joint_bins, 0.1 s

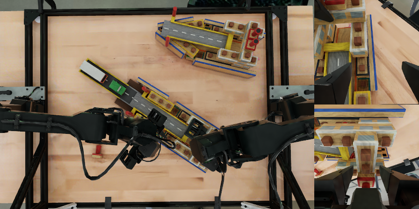R joints 16 88 73 -57 -14 -39, -120 -149 157, -29 21 -93, -56 -83 -1, 49. L joints -6 101 76 -23 18 22, -115 -1 163, -40 -59 -70, -82 58 -3, 60. Camera -3 -2 851, 2 0 -100, -1 -100 0

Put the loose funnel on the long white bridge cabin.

125 125 135 116 128 127 173 117 129 127 116 120 138 190
